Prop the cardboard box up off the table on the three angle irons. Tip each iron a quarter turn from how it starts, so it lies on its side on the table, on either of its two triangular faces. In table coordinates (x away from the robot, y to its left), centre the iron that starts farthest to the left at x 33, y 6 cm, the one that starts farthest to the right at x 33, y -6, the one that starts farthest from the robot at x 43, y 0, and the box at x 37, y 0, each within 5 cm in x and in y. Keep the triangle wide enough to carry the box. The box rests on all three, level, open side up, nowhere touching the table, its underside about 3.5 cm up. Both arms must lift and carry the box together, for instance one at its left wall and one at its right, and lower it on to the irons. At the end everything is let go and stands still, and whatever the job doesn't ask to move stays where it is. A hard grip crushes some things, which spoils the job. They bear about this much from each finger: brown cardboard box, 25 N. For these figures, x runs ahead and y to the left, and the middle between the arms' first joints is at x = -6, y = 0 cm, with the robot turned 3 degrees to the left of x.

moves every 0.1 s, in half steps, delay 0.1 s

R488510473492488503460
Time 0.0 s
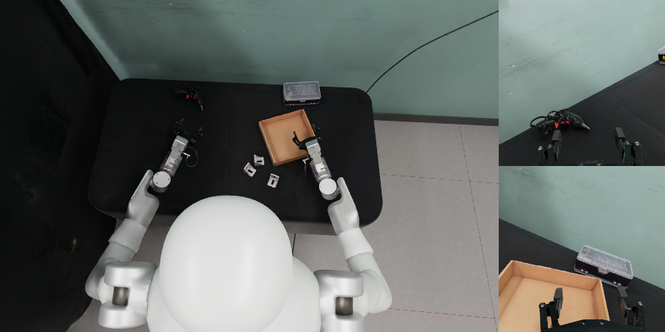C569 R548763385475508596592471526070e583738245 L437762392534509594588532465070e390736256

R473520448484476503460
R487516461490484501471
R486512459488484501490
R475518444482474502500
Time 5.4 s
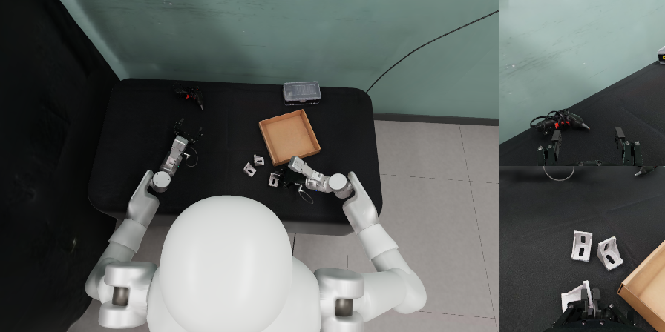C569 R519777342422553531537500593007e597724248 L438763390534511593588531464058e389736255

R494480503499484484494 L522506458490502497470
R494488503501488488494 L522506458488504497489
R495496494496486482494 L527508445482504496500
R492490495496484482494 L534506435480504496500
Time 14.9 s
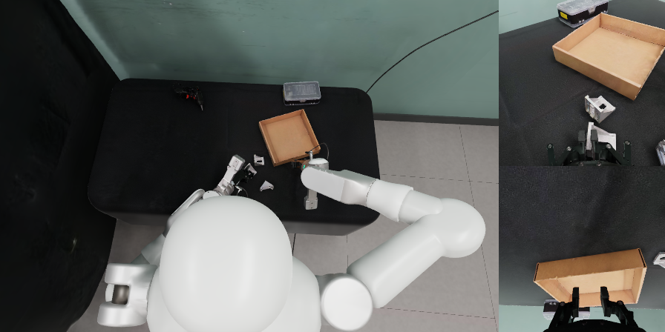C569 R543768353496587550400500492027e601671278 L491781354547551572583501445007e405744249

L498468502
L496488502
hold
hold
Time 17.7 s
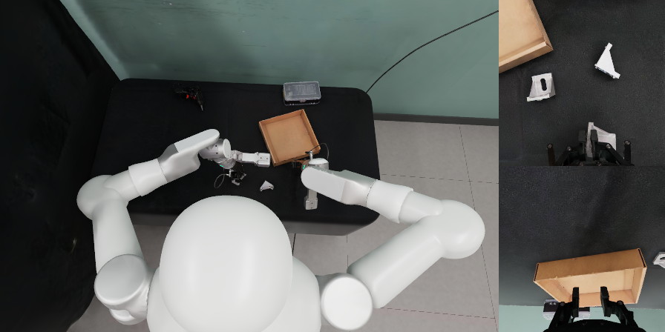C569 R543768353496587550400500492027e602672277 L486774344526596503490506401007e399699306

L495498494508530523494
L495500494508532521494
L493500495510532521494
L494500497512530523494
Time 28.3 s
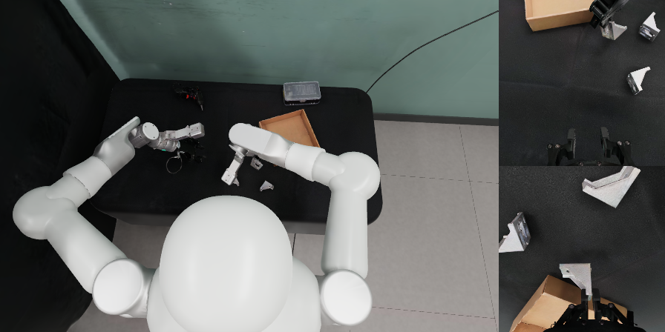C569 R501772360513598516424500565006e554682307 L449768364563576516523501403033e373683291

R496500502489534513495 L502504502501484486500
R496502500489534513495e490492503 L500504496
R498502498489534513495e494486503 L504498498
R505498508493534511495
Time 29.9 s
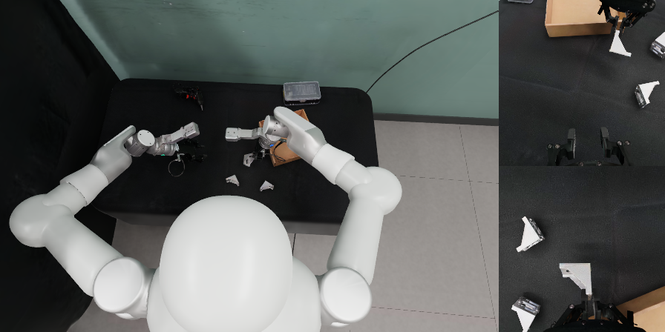C569 R499772361469595506515499599006e572692300 L449768365566572521530500404033e371685288

R500506498504534518495
R500506496504534518495
R501506494504534518495
R501508494506534518495
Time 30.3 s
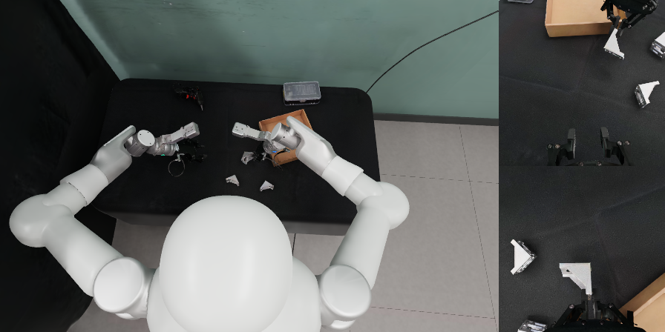C569 R499772362460590519540499592006e580701293 L449768365566572521530500404033e371685288

R500510496507532515495e526548458
R499512494507532515495e520546458
R501510494509534515495
R501512492507534515495
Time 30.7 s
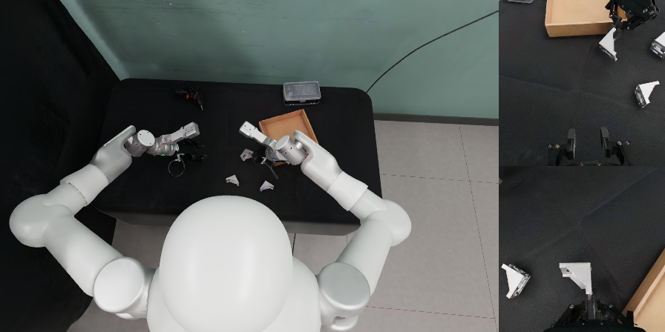C569 R499772362457582537562498578006e584711284 L449768365566572521530500404033e371685288

R497514490509532513495
R497514494511532513495
R497516490511532513495
R497516492511532511495e492544459
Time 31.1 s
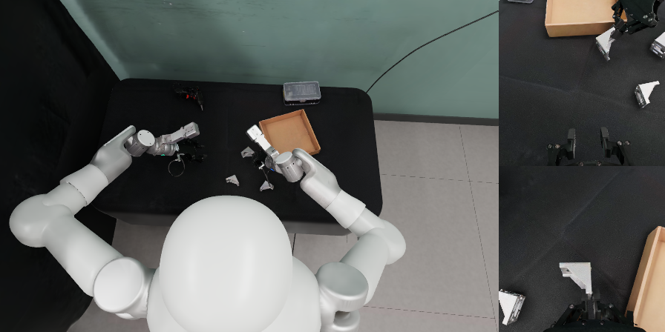C569 R500774363461574555580497560006e584723274 L449768365566572521530500404033e371685288

R491520491511532511495e485542461
R493522493513532511495
R491532489513532511495
R493536491515532507495
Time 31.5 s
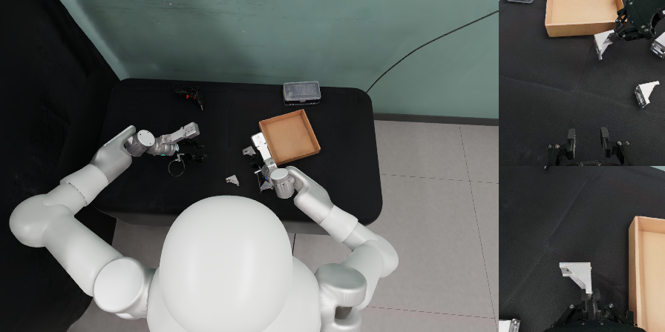C569 R500777363472564571592499538006e581731267 L449768365566572521530500404033e371685288

R493542491510524505495
R493548491506516503495
R497540494502510500495
R495530492
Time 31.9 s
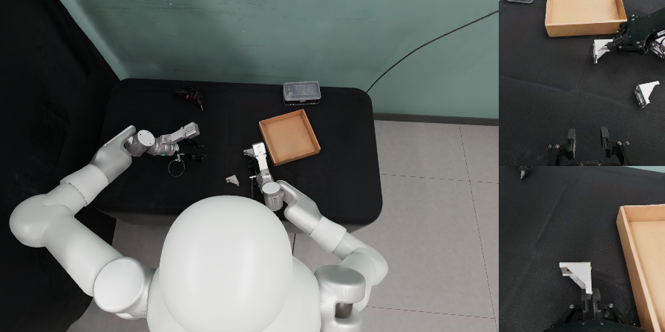C569 R500784363480559578597499525006e576737262 L449768365566572521530500404033e371685288

R498514496500500500517
R498508496500500500517
R498506496500500500513
R498506496
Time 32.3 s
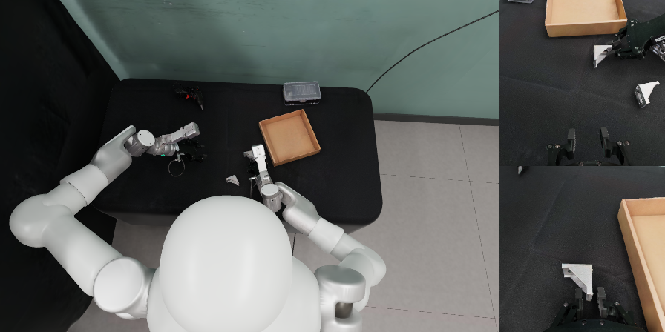C569 R500785363480558579597499525021e575737262 L449768365566572521530500404033e371685288

R498506496
R498506496
R498504498
R509478483 L528504498
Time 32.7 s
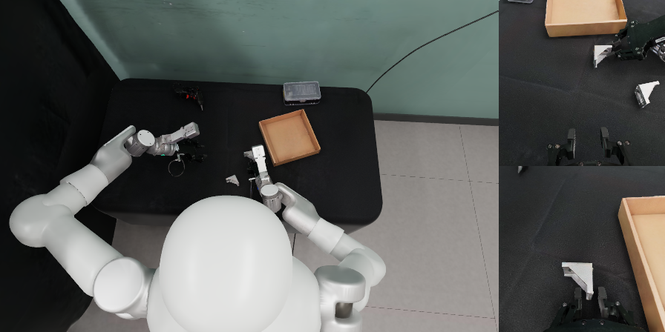C569 R500786362480558579597499525021e576737261 L449768365566572521530500404033e372686288

R517452470 L556508495
R522452474 L561506489
R538460495498500500500 L559506489
R555464511494500499500 L565506490
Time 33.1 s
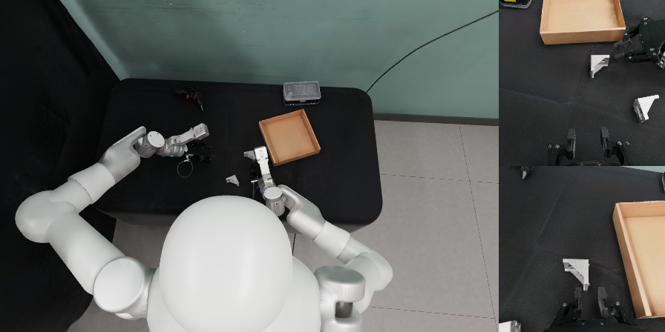C569 R504778357480560578597500525021e581735259 L459769364566572522531500405033e374687291

R566458524 L577508487
R544468518 L551506491
R544484526498498498513 L549504490e517520513
R551492536496498498513 L560506493e523524516
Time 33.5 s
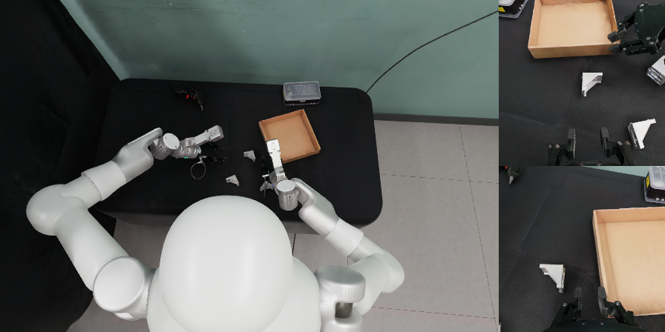C569 R513773361479562575596500527026e587730259 L470770363566572522531501405033e379689295

R571488550498502496508 L577506487
R545492530 L551504489
R547492532498500498500 L549502490
R553498535494498501500 L560506493
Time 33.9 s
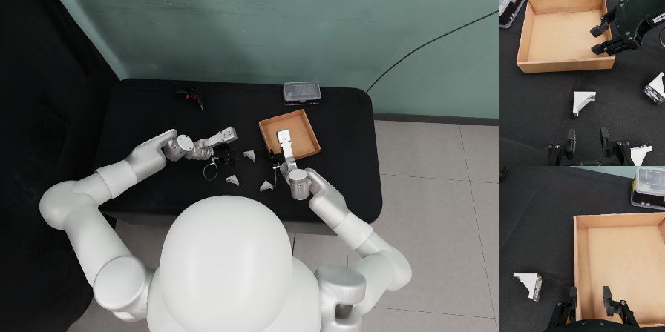C569 R522772367479564574596500528034e591726261 L481771362566572521531500405033e384692298

R572494548496502498500 L575504487
R549494534 L549504492
R547498532498500498500 L550504494
R553502537496498498500 L558508495
